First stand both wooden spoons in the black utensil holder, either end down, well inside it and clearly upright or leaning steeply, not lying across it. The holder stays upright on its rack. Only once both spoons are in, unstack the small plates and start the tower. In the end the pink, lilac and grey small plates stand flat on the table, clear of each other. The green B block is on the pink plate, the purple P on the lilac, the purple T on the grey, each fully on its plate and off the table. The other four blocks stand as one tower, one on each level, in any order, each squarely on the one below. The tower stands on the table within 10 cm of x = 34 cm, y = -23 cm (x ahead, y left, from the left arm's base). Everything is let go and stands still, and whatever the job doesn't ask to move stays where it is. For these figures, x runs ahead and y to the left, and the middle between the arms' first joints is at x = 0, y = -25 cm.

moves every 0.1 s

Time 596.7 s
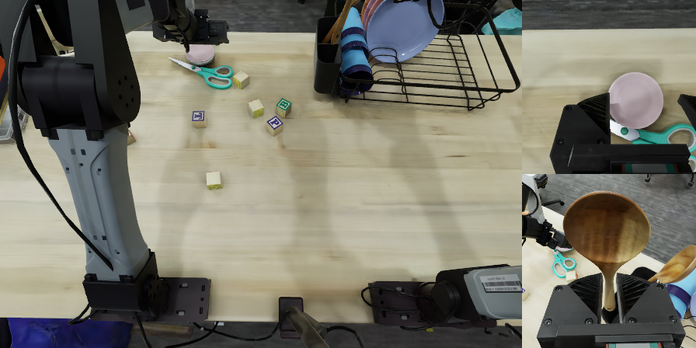C566 R538557366442536573580511559017 L459616399504578563600499495088

R500480507509499500490
R501483506507499500490
R502486504506500500490
R502489503504500500490
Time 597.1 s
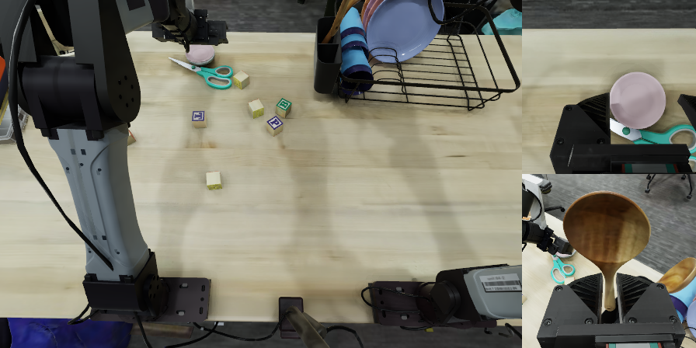C566 R537555367441532574579507561017 L459616399503578563600499496088

R501491502
R500493501
R500496500
hold
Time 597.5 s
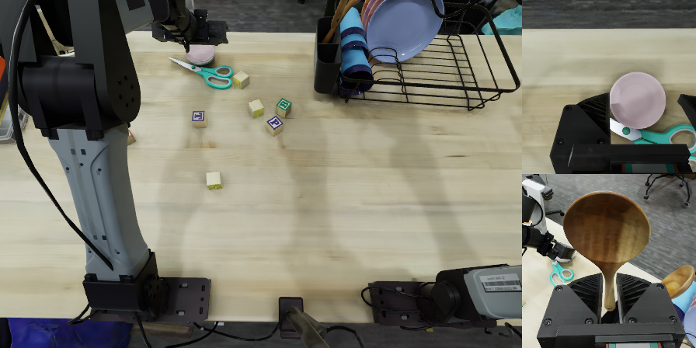C566 R537552367440530574579506561017 L459616399503578563600499496088

R501502500
R501502499
R501502499
R500502499
R500502499
R500502499
R501502500
R501502500
R501502500
R501509499499498500490
R501515499499495500490
R502526498500490500490
R502537498500486500490
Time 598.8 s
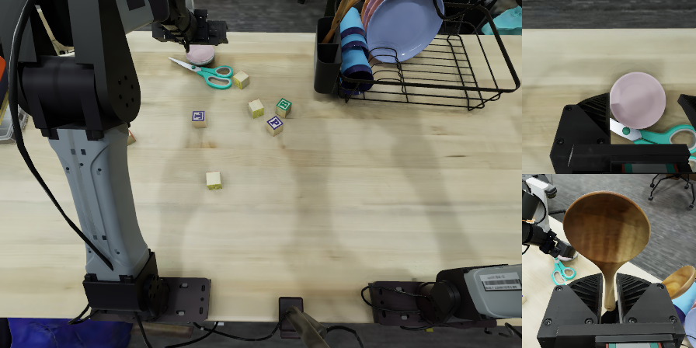C566 R538554367437530572576506564017 L459616399503578563600499496088

R501544498500483500490
R498544496501480500490
R496539494503478501490
R495536492504477502490
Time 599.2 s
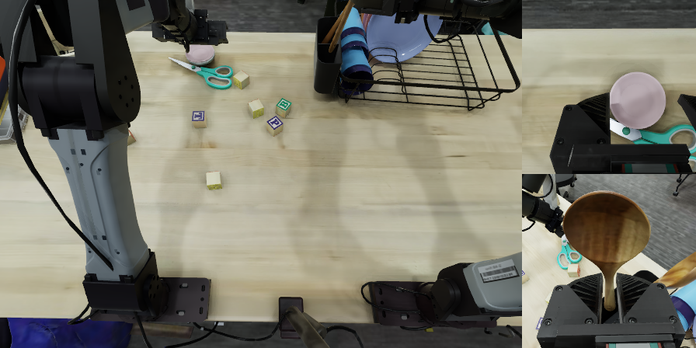C566 R539567368426531560565508575017 L459616399503578563600499496088

R496537492504478504490
R497539491503479505490
R498537491503481506490
R499535490503482506490
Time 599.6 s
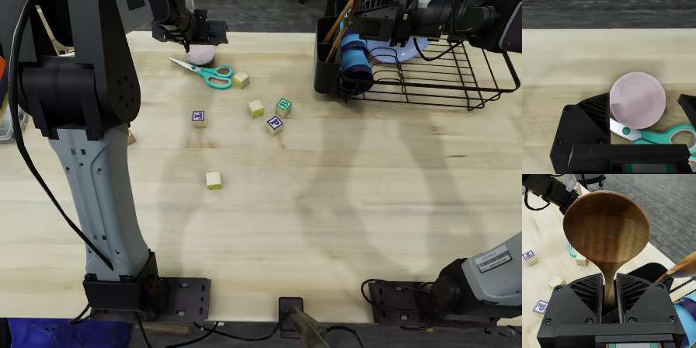C566 R540579368416527547551509585017 L459616399503578563600499496088

R499528490503485506490
R499524491502488505490
R499517492502492504490
R498513492502494503490
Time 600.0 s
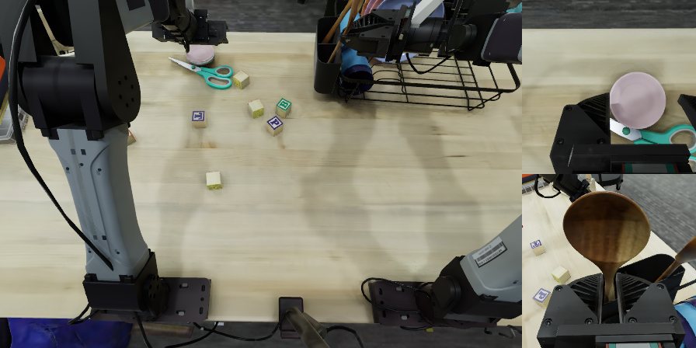C566 R540586367411523540543510590017 L459616399503578563600499496088

R499510493502496502490
R499512493500497502490
R500513493498497502490
R500514493497498502490
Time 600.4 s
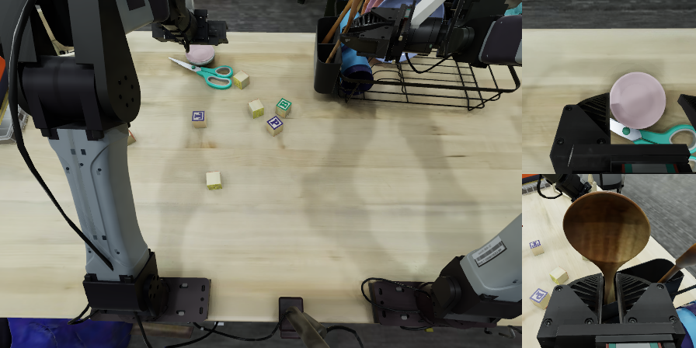C566 R539586368411521540542506591017 L459616399503578563600499496088

R500513492497498502490
R500512493497498502490
R500512493496498502514
R500512493496498502506
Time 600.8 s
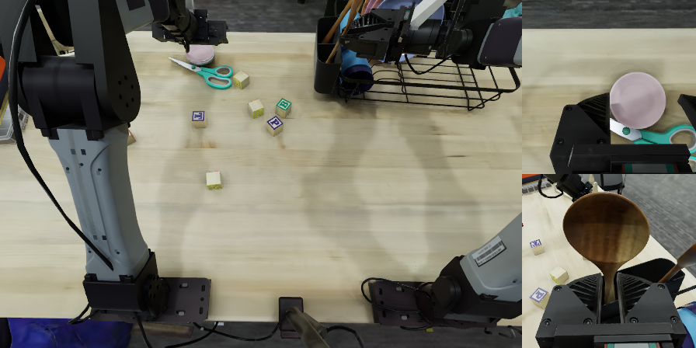C566 R539586367410521539541506591023 L459616399503578563600499496088

R500511493496498501500
R500509495497499501500
R500505497
R500503498
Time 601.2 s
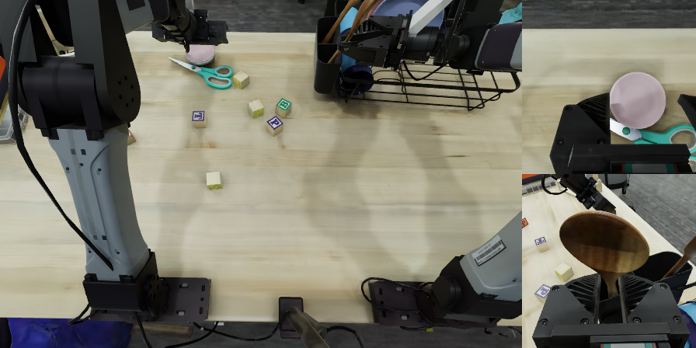C566 R539589366410521537540509591023 L459616399503578563600499496088

hold
R500500500499500500522
R500499500500500500522
R500500501500500500512
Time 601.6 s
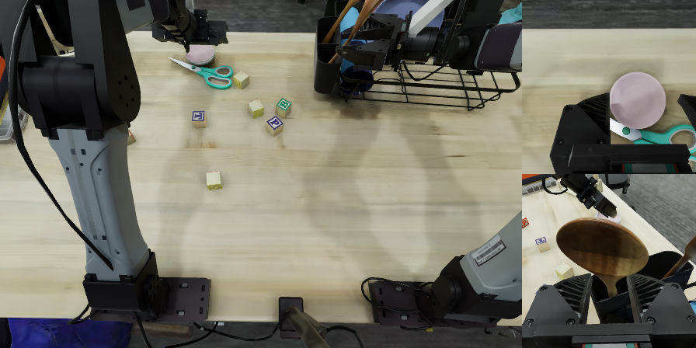C566 R539589365410521537540509591044 L459616399503578563600499496088

hold
hold
hold
R509495497500504500500
R518491494500507500500
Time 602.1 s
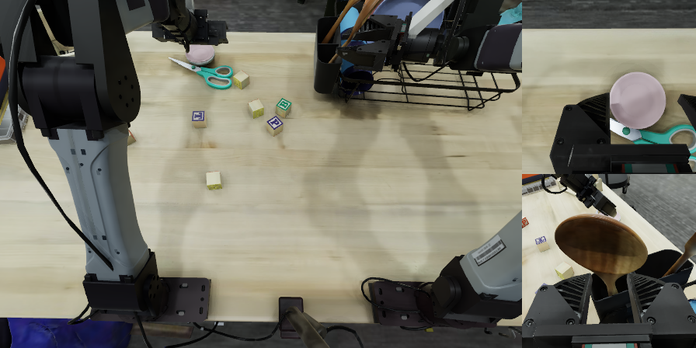C566 R540591365410521538541511591044 L459616399503578563600499496088

R530486488500512500508
R537474486502515499508
R537464487506516498505
R535463486507520497507
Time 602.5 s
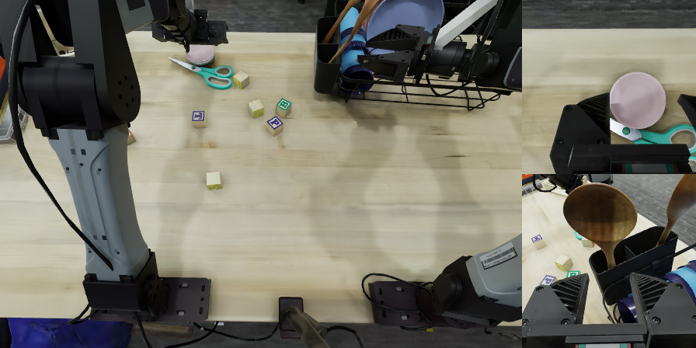C566 R550589360414522547550515585052 L459616399503578563600499496088

R533470481505523496507
R524478486503519497500
R523479487504522496507
R524480485504525496507
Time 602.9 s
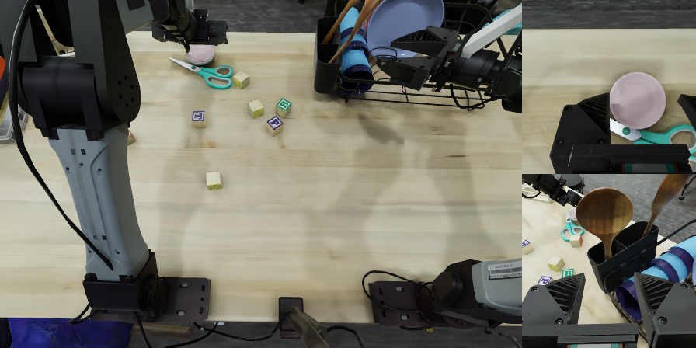C566 R559584352426523563566512574063 L459616399503578563600499496088

R524484476503529496509
R525479476504531495506
R526478479505532495510
R527481479504533495507
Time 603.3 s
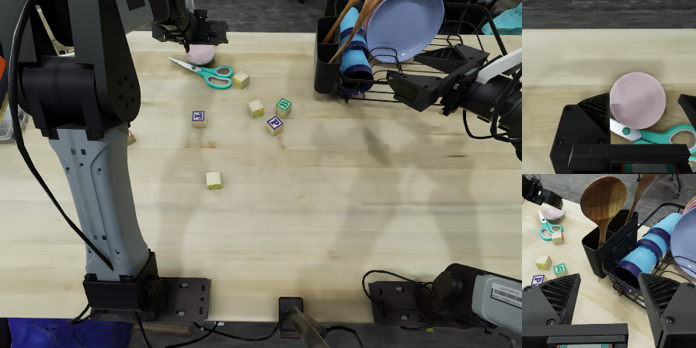C566 R563582342443526578582509557073 L459616399503578563600499496088

R528486478503534496509
R526490476501533497506
R522494484500526499500
R524496486499525500507
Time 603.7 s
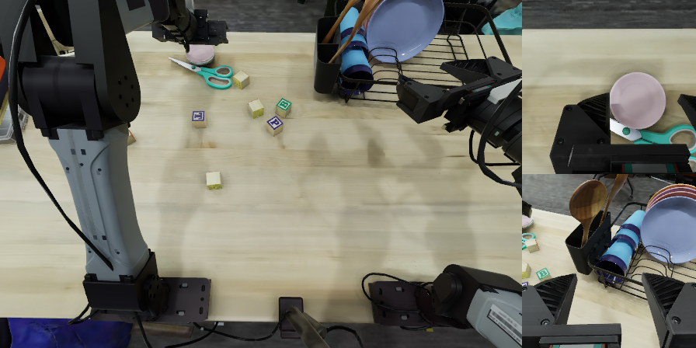C566 R568577333468525591594503533083 L459616399503578563600499496088

R523500487498524500507
R521500483499522500500
R519497486500519499500
R519496489501518499505
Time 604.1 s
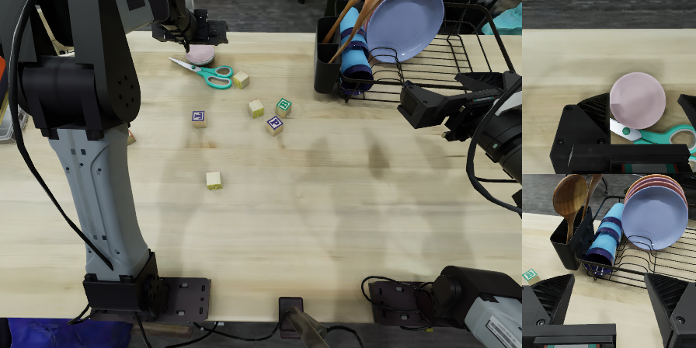C566 R571577329482527595598502518089 L459616400503578563600499496088

R517498490500516499505
R515498490501514500500
R515495490502514500500
R514494490502513500500
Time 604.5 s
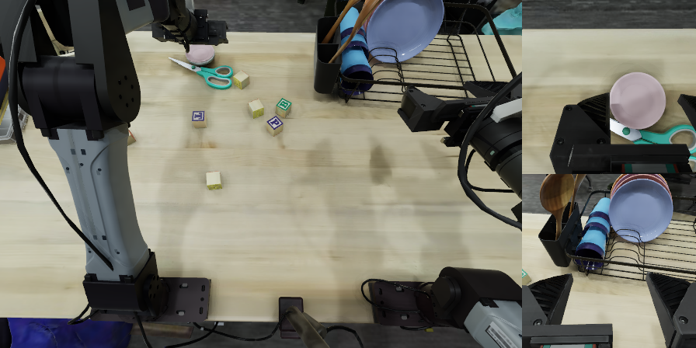C566 R573578326490528595599502510092 L459616400503578563600499496088

R512494492502511500500
R513494494503510500500
R512493495503509500500
R509493496503508500500
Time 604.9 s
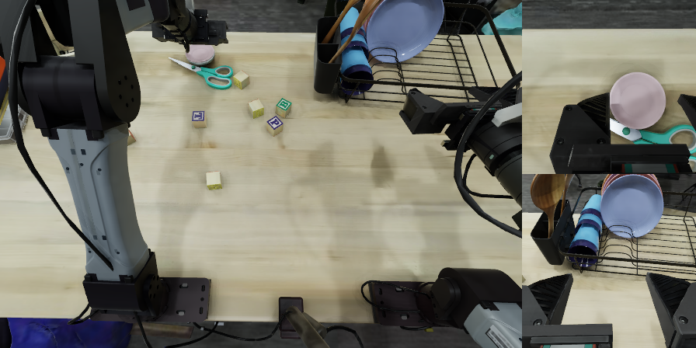C566 R575578324496530595600501504092 L459616400503578563600499496088

R507492497504506500500
R507491498504505500500
R507490499504505500500
R507490499505505500500
